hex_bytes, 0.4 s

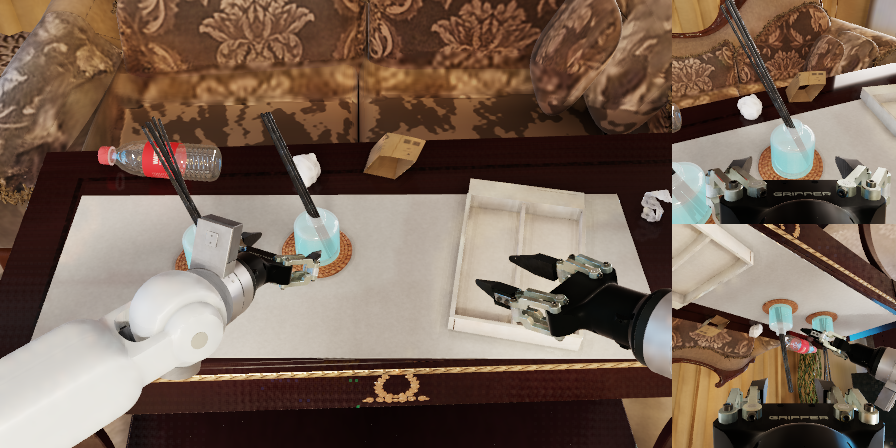R 161 617 515, -59 41 70, -77 -3 -63, 50. L -80 778 706, 33 51 80, 92 0 -38, 90. Camera 886, -2 72 69, 100 2 0

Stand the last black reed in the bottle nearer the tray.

80080080080080080082B849803686800800800206
